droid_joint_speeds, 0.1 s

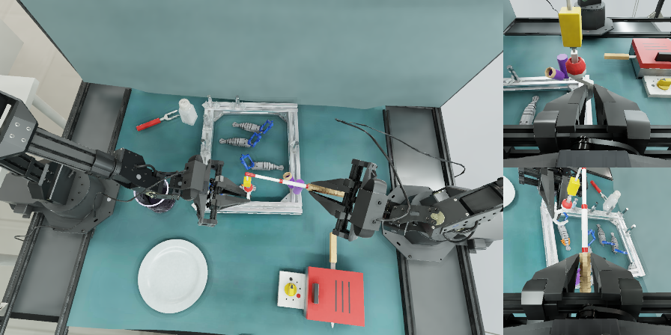R joints 25 -33 53 -73 43 64, 6 -144 240, 35 81 -46, 90 -16 40, 15. L joints 0 4 49 -2 -39 2, -2 6 154, 0 -96 -27, -100 0 1, 6. Camera -175 -21 802, 36 2 -93, 7 -100 1

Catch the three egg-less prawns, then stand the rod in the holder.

[-0.02, 0.00, 0.00, 0.00, -0.01, -0.01, 1.00, 0.04, -0.19, -0.03, 0.10, 0.33, -0.03, 1.00]
